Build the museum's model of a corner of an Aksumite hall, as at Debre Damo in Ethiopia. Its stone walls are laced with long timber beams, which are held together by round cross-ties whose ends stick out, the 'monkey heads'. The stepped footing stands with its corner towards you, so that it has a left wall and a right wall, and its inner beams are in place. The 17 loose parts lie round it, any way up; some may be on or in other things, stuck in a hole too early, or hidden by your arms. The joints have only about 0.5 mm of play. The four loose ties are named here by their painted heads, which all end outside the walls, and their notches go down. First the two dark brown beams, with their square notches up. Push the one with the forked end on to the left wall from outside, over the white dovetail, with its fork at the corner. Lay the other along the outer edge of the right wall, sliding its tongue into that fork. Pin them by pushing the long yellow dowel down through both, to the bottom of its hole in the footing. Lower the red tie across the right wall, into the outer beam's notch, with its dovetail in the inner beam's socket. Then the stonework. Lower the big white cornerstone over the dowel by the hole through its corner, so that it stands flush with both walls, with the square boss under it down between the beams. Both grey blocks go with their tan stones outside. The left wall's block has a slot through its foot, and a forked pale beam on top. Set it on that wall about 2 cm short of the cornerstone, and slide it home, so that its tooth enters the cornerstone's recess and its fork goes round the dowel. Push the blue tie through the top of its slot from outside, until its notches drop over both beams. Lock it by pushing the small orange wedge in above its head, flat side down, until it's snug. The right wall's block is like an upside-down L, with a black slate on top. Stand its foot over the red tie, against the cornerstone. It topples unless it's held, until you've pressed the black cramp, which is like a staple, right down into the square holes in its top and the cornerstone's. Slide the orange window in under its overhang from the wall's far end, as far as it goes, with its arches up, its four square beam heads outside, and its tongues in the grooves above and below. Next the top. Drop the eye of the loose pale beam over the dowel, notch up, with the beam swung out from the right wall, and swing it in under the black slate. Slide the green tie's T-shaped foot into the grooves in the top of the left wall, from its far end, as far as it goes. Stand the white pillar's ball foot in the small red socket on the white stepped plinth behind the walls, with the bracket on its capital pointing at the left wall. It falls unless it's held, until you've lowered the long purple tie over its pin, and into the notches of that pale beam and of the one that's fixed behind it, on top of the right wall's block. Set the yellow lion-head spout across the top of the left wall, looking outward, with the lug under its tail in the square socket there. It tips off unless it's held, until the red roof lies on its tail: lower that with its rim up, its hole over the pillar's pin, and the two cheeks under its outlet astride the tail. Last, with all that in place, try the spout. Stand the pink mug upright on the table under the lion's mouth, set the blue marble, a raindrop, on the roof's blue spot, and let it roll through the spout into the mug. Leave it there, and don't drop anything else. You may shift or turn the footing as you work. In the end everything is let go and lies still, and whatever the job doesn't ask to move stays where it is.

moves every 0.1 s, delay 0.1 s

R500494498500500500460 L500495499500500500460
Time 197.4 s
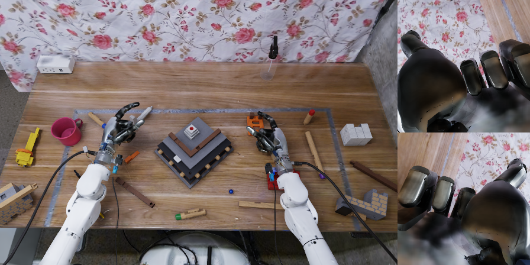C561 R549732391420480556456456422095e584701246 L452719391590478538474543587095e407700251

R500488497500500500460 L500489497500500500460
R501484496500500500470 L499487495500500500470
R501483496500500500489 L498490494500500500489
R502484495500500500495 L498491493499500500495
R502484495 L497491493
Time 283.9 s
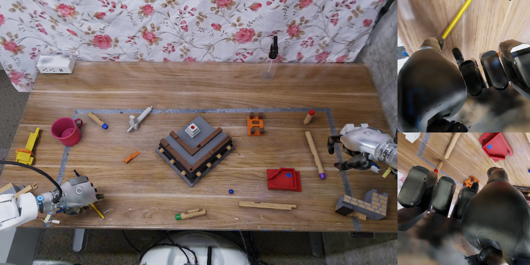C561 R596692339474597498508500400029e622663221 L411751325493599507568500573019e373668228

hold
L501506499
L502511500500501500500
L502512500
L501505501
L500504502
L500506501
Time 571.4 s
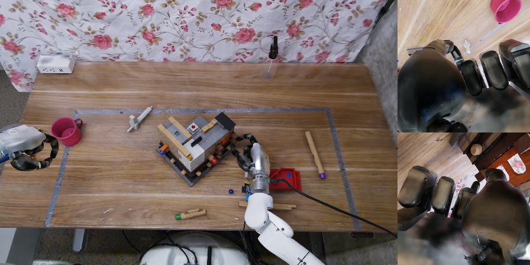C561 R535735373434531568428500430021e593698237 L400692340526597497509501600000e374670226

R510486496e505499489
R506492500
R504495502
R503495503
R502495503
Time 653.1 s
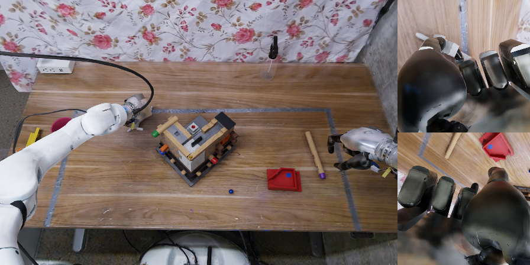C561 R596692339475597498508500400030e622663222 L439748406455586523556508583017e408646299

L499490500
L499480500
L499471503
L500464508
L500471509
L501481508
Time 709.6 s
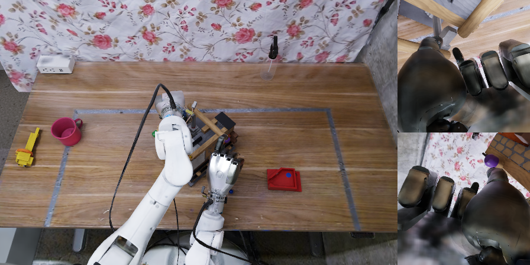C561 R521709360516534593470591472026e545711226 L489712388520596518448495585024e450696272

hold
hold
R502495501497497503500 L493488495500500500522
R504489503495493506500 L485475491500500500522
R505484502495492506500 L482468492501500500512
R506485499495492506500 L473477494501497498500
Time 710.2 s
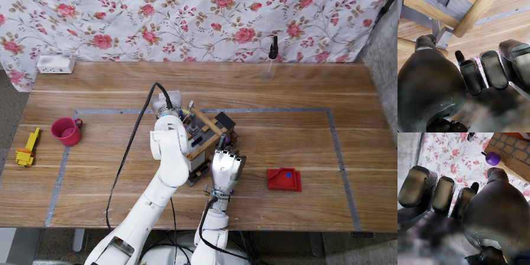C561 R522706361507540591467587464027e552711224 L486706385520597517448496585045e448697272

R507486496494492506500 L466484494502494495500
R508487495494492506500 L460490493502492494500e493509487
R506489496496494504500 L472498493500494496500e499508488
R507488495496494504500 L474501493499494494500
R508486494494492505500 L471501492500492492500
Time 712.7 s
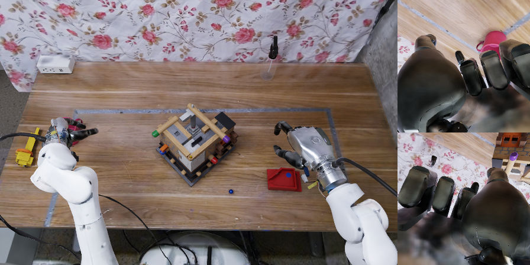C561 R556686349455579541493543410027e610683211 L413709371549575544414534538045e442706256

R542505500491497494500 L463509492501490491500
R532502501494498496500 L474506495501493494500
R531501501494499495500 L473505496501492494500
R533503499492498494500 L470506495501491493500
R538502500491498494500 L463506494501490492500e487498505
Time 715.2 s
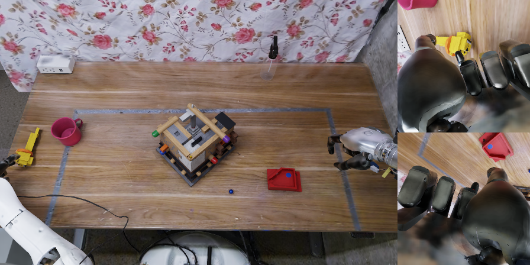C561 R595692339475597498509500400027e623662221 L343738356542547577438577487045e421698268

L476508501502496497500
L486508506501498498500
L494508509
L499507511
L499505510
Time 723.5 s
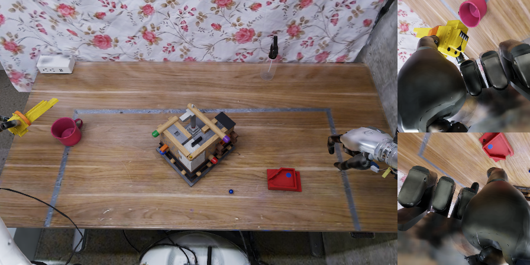C561 R596692339475597498509500400027e623662221 L370685365561560552421546540035e399693255

L539501497503509505490e490503474
L522505493500505505490
L523506492500505504490
L530507492502506505490
L538508492503508505490e501507475
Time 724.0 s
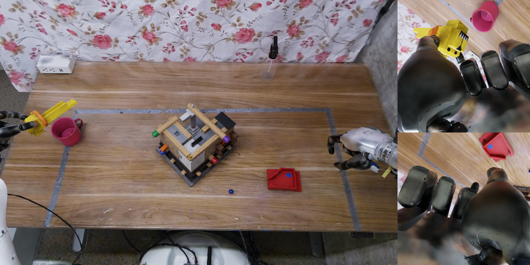C561 R596692339475597498509500400027e623662221 L386683363562562548423537552035e398695247

L528509493501506503490e495502478
L523511489500504504490
L527510487502505505490
L537512486503507504490
L526512489501504502490
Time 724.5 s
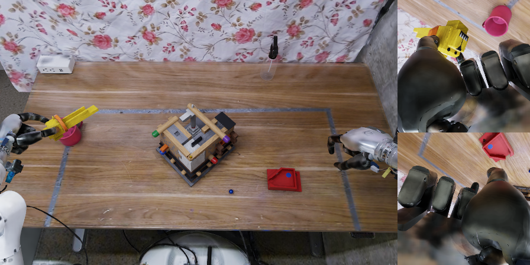C561 R596692339475597498509500400027e623662221 L401685359563563545427528562035e400699238

L526512488501504502490e504505479
L529511486502505504490e506506474
L535514482502506504490
L525512486501504502490
L525512486501503502490
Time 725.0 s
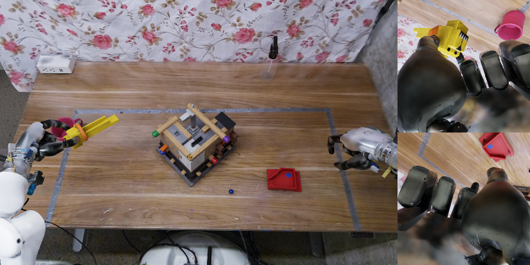C561 R596692339475597498509500400027e623662221 L415688354564564543431522569035e404702229

L528511485503503503490
L536512482503505503490
L525512486501504502490
L526509490501502502490
L531505493
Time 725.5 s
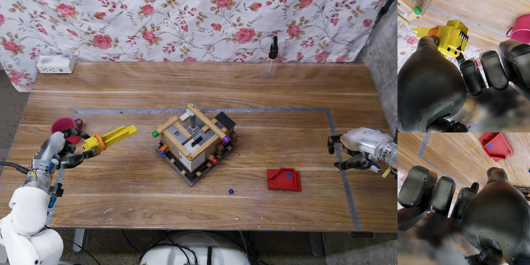C561 R596692339475597498509500400027e623662221 L427690349562565544433513573035e409705221

L541504492501502501490e503501495
L528503495
L527503498502500500490
L530503501503497500490
L542502502502499500490
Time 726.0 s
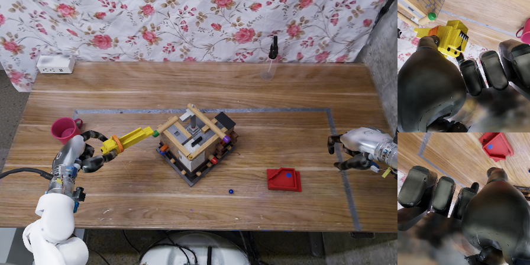C561 R596692339475597498509500400027e623662221 L442691347560565547433510573035e412706221

L531498503
L529498506504499500490
L530502509506496500490e535511501
L540508509505497499490e545512498
L531506506503498498490
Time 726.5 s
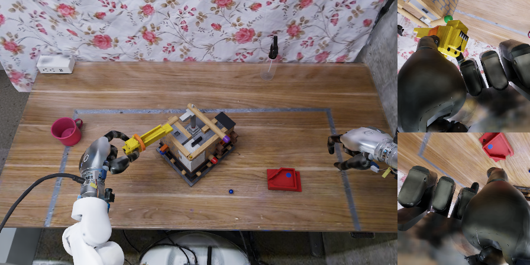C561 R596692339475597498509500400027e623662221 L457692349557562554429504571035e421709222

L518513507503498499490
L508517510504497500490
L506525506502497500490
L505525503501497500490e517500482
L504521502501497500490
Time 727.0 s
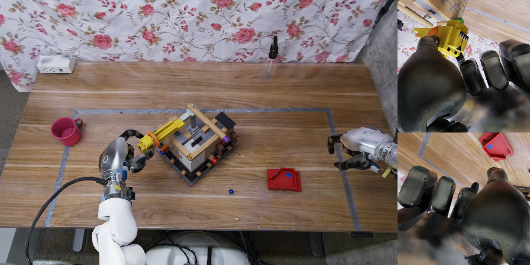C561 R596692339475597498509500400027e623662221 L463697354555557561427499568034e431710219

L503518501
L502514500
L500511499
L499511498
L498512498
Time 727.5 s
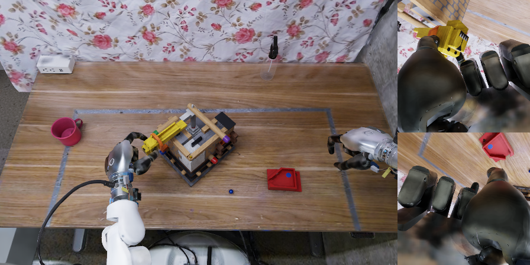C561 R596692339475597498509500400027e623662221 L465702355555557562426499567034e434710216

L498511498
L498510498
L498509498
L499508498
L498506498
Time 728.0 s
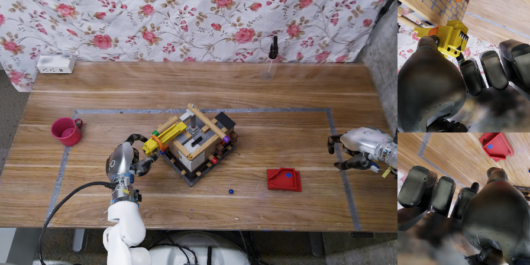C561 R596692339475597498509500400027e623662221 L465705355555557561426499567034e434710214

L499504498
L499504498
L499504498
L498504498
L499503498
L499502499
hold
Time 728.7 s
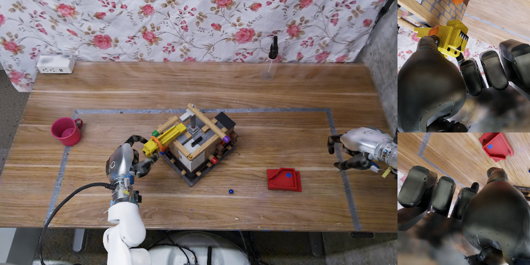C561 R596692339475597498509500400027e623662221 L464706354554557561426499567034e434710213

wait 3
L499502499
L498504499501500500490
L499504499
L499503499
hold
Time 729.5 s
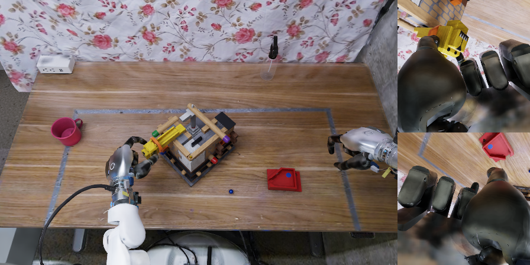C561 R596692339475597498509500400027e623662221 L464707354554557562426499567034e434710212

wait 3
L500502500
L500504500
L500506500
L500506500
L500503500
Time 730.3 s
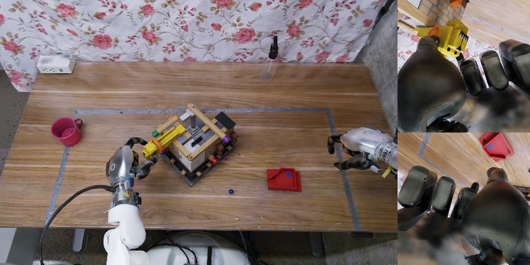C561 R596692339475597498509500400027e623662221 L464708354555557562426499567034e434710211

hold
hold
hold
R496514502500502498540
R492529504500503496540
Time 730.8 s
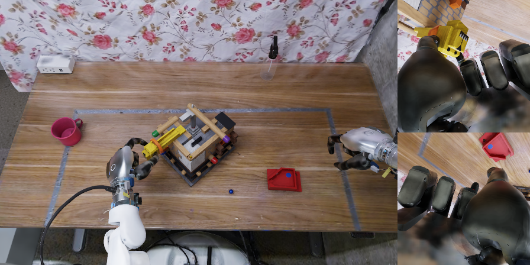C561 R596693340476597499507501400046e622662221 L464709354554557562426499567034e434710211

R487538503499503495540
R490525500499501497523
R490525501499501498511
R491530504500502497500
R487538503499502496500
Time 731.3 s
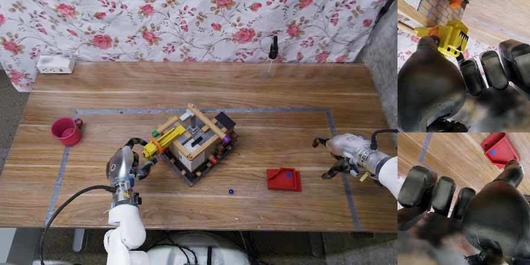C561 R592708342483598500503500400085e621665220 L464709354554557562426499567034e434710211

R489526500
R489526501499501498500
R490530504500502497500
R487538503499502496500
R489526501
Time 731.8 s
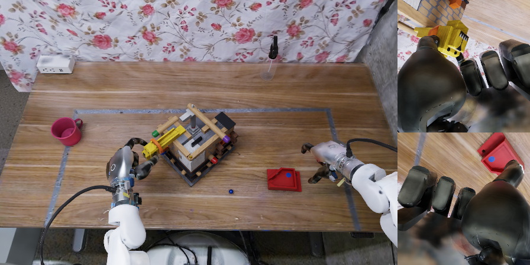C561 R587723344488599499499499400085e620667221 L464709354554557562426499567034e434710211

R489525502500501498500
R490529505501502497500
R488534503500502497500
R490526501
R492521501499500499500
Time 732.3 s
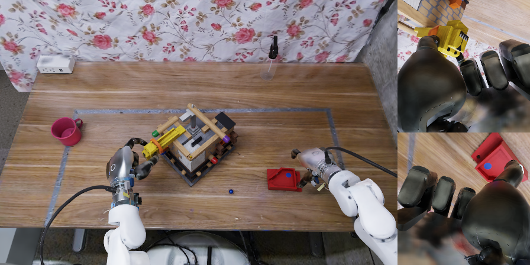C561 R583736345492600500496500400085e619670224 L464709354554557562426499567034e434710211

R496519502
R497517502500501499500
R498514501
R498512501
R499510501
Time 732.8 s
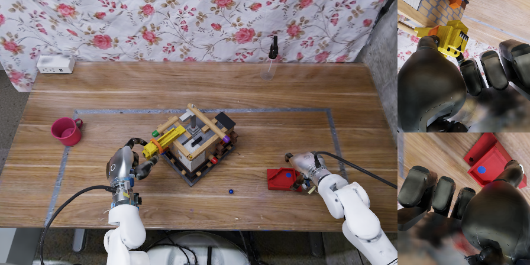C561 R581743346494600500496499400085e617674226 L464709354554557562426499567034e434710211

R500509501
R500508501500501499500
R500508501
R499507500
R501505500
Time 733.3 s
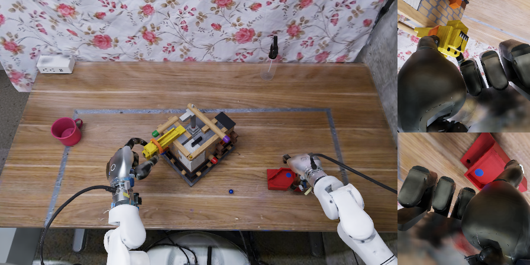C561 R580747346494600500495499400085e616675226 L464709354554557562426499567034e434710211

R502502501
hold
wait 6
R499506499
R498510499
R497512498
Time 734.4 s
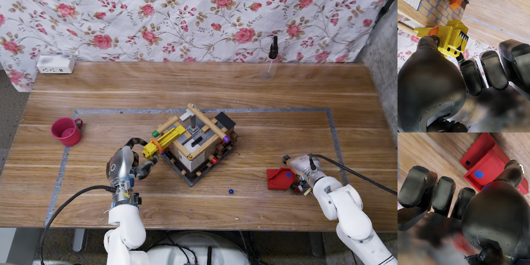C561 R580749346495600500495500400085e616676226 L464709354554557562426499567034e434710211

R499507499
R500506500
R500506500
R499508499
R499508499
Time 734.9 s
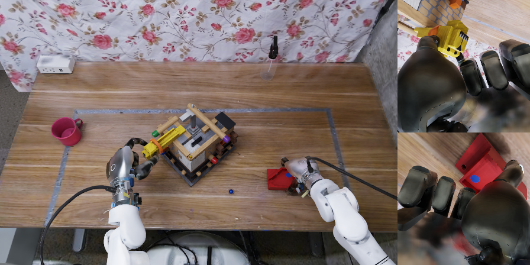C561 R580753346494600500495500400085e615678226 L464709354554557562426499567034e434710211

R499508500
R499505500
hold
hold
hold
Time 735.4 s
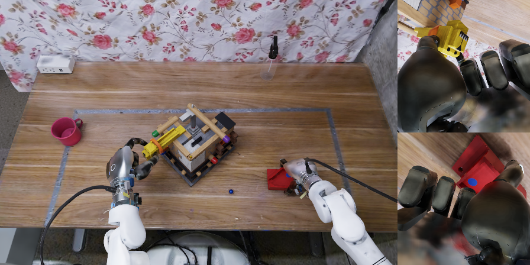C561 R580755346494600500495499400085e614679226 L464709354554557562426499567034e434710211

R500500500500501500460
R500500500500501500460
R500500499500500500460
R500500499500500500460
R500500499500500500460
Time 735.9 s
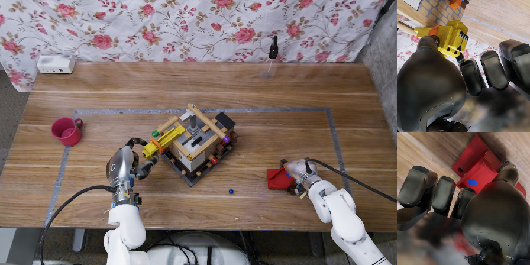C561 R580755346495600500494500400072e614679226 L464709354554557562426499567034e434710211

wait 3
R500490500
R500480500
R500472503
R501470503
R500481502
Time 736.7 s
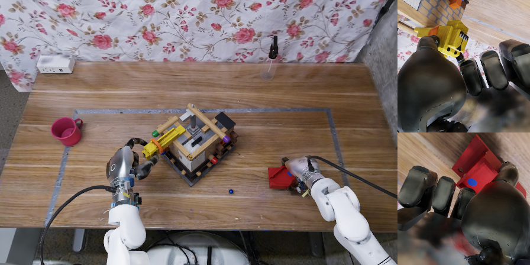C561 R580747346494600499494499400072e616677226 L464709354554557562426499567034e434710211

R500492502
hold
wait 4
R489479506499500501490
R478458510499499502490
R467445518501497504490
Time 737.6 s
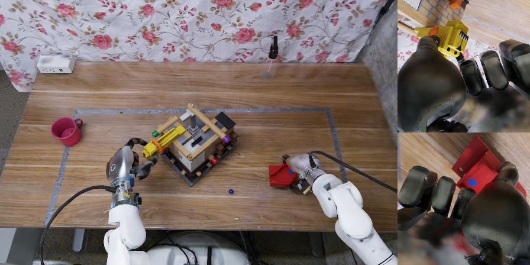C561 R576739347493600497494497400072e616676229 L464709354554557562426499567034e434710211

R464448520501496506490
R461452521501494506490
R459454521501493506490
R456456522501492506490
R456459522500491506490
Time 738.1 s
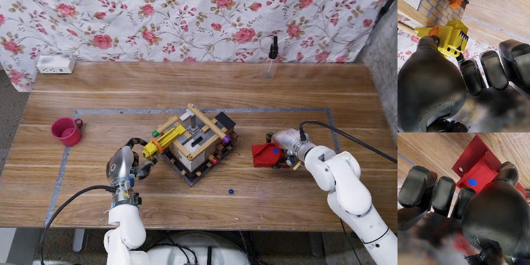C561 R557716356484599496504497400072e613676244 L464709354554557562426499567034e434710211

R455463523501489505490
R454465524501488504490
R459472520501488502490e487489539
R465478518502489501490e489487533
R470482517502490501490
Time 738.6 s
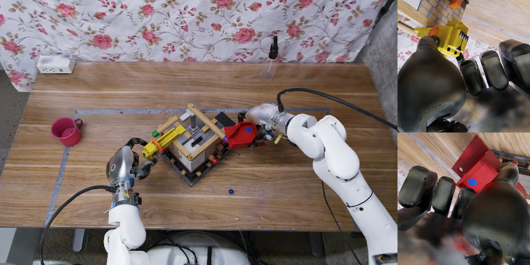C561 R537702365479598493524498403072e606674263 L464709354554557562426499567034e434710211

R479488511501494501490
R478490511501493500490
R473491513502491499490
R467488516502489498490
R478491512502493499490e490486521
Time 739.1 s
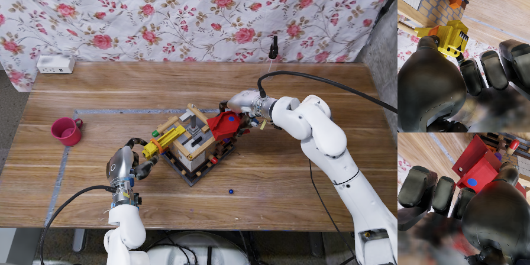C561 R523697371481598492539500408072e599671274 L464709354554557562426499567034e434710211

R477493512502492498490e489484521
R473496514502490496490
R465495516503488496490
R478496511503492497490
R479500511503493496490
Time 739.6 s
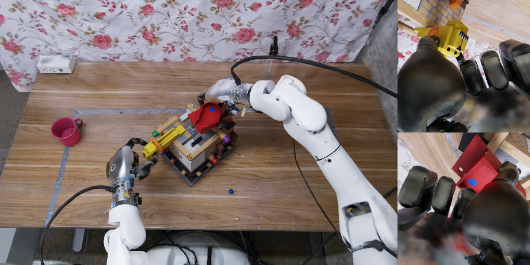C561 R511694377487599494553501415072e591664286 L464709354554557562426499567034e434710211

R473503514504491494490
R467502514504489494490
R474506512503492495490
R482510510502495496490
R485512507501496497490
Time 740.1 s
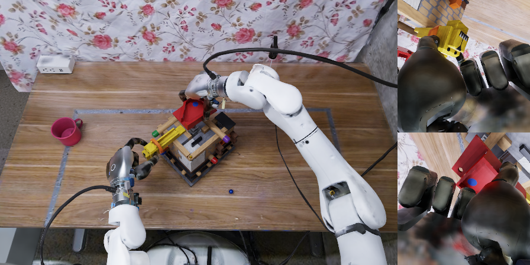C561 R499697383496600498564501423072e581660294 L464709354554557562426499567034e434710211

R488509505501497498490
R490507505
R492506504501498499490
R495504502
R498504501
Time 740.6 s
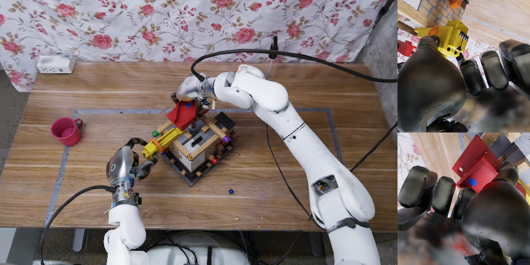C561 R494701385499600499567500426072e576659296 L464709354554557562426499567034e434710211

R499505501
R499507500
R499507500
R499506500
R500504500
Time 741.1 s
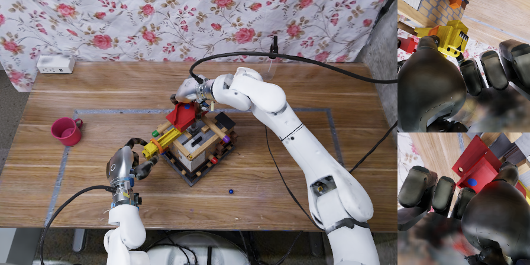C561 R494703385499600499567500426072e576659296 L464709354554557562426499567034e434710211

R500502500
hold
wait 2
R500502500501501499490
R500504500502502498490
R499504499
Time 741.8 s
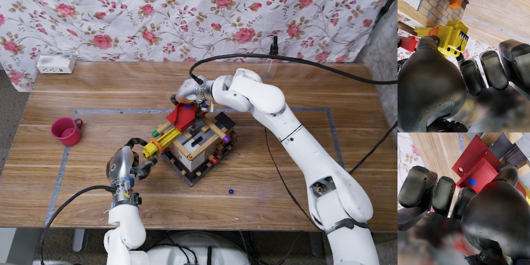C561 R494704385500600501566500425072e576660295 L464709354554557562426499567034e434710211

R500502498
hold
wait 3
R500501500
R500503500
R500504500
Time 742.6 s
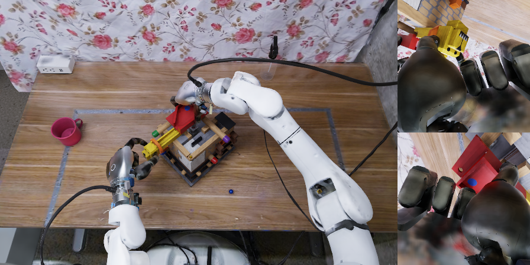C561 R494705385501600501566500424072e576661295 L464709354554557562426499567034e434710211

R500505501
R500505500
R500507500
R500505500
R500503500
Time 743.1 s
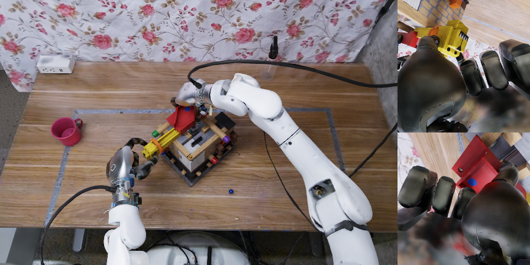C561 R494707385501600501565500424072e576662295 L464709354554557562426499567034e434710211

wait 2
R500502500
R500504500
R499505500
R500505500
R500503499
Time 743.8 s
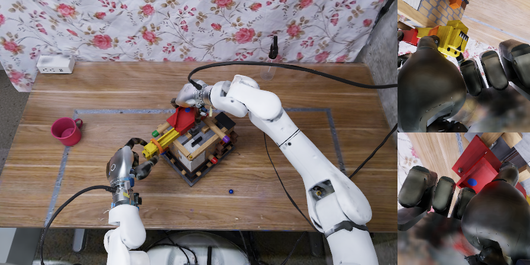C561 R494708385501600501566500424072e576662294 L464709354554557562426499567034e434710211

R500502500
hold
hold
hold
R500501500500500501517
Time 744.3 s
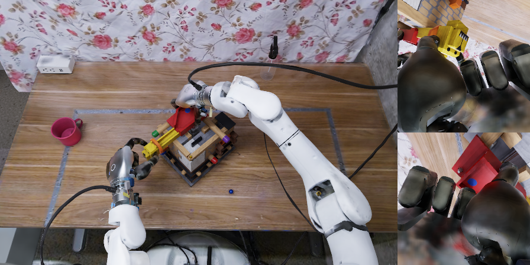C561 R494709385501600501566500424072e576662294 L464709354554557562426499567034e434710211

R500500500500500501517
R500500500500500500515
hold
R501496500
R500493500
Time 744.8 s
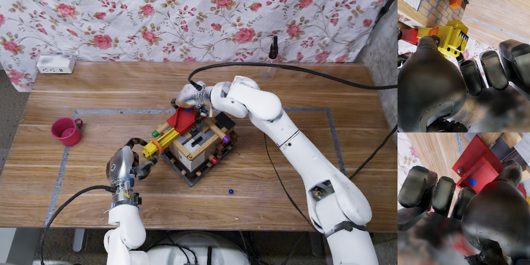C561 R494709385500600501566500425082e576662294 L464709354554557562426499567034e434710211

R500486500
R499482500
R498478500
R498477500
R498484500
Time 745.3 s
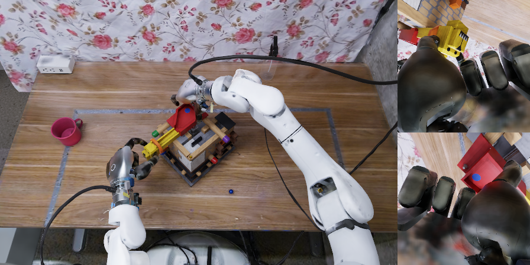C561 R494702385501600500565500424082e576660295 L464709354554557562426499567034e434710211

R499492500
R499498499
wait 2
L500500500500500500514
L500499500500500500514
L500499500500500500514
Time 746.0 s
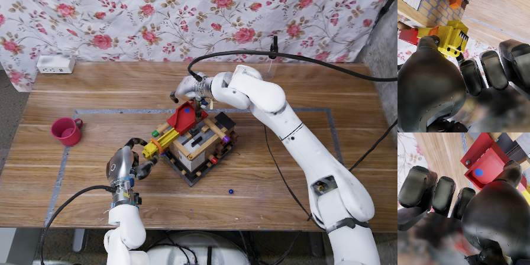C561 R494700385500600501566500425082e576659296 L464709354554557562426499567039e434710211

hold
L499498498
L497494496
L495490494
L494489492
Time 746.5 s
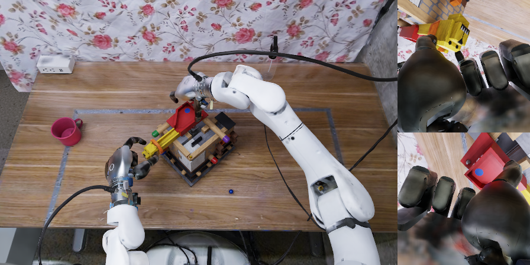C561 R494699385500600501566500425082e576659296 L463706353555556562426499567042e433710211

L492488490
L491486489
L493492492
L497498496
L499503498
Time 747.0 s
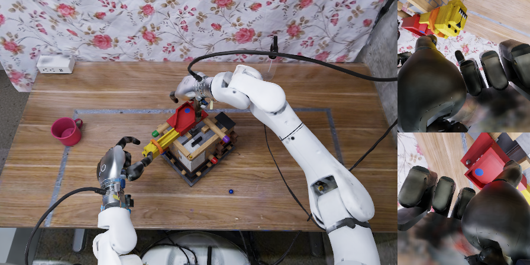C561 R494699385500600501566500425082e576659296 L460700350555556562426498567042e431709210

L500503498
L500503498
L500503498
L500502499
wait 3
R508488497501502501500 L491502502500500500473
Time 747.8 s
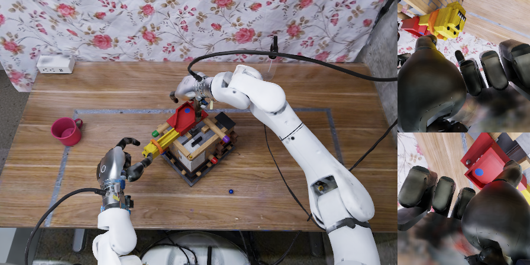C561 R494699385500600501566500425082e578659295 L460701350554557562426499567042e430709210

R517476493503503501500 L481503504500500501473
R522469492504504500500 L474503505499500502489
R514481495502503500500 L482503503
R515484493501504503500 L482503504
R523483490500506506500 L480506506
